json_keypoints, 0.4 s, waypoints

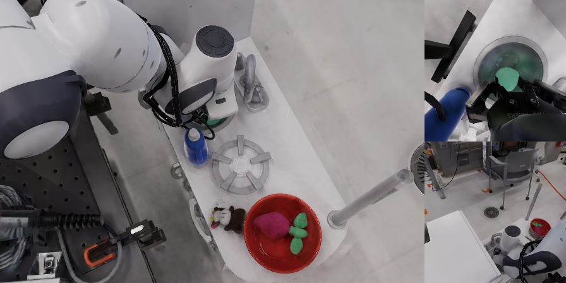R 577 171 -26, -2 7 -100, 76 65 3, 52. Camera 415 -243 981, 13 31 -94, 92 -38 0
{"arm": {"points": [579.1, 163.4, 93.8, 549.1, 147.7, -26.9, 604.0, 194.8, -25.0]}}

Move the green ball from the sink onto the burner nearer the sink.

{"arm": {"points": [581.9, 116.8, 247.0, 567.1, 133.0, 127.9, 591.5, 153.6, 132.0]}}
